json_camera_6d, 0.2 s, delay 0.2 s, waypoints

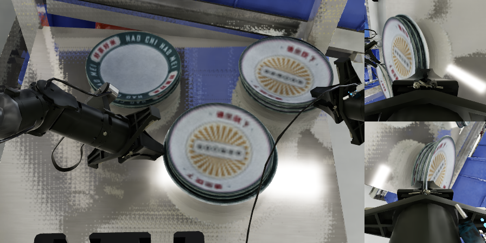R 260 -45 898, -53 -17 83, -31 -88 -37, 7. L -49 51 820, 70 32 64, -70 52 50, 0. Camera 762, 4 -57 -82
{"right": {"position": [0.260, -0.045, 0.898], "rotation": [-0.791, 0.454, -0.410, -0.310, -0.875, -0.372], "gripper": 0.007}, "left": {"position": [-0.049, 0.051, 0.820], "rotation": [0.172, 0.790, -0.588, -0.696, 0.520, 0.495], "gripper": 0.000}}

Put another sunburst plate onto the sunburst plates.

{"right": {"position": [0.262, -0.043, 0.900], "rotation": [-0.786, 0.478, -0.393, -0.336, -0.863, -0.377], "gripper": 0.000}, "left": {"position": [-0.046, 0.041, 0.811], "rotation": [0.170, 0.800, -0.576, -0.673, 0.521, 0.525], "gripper": 0.000}}
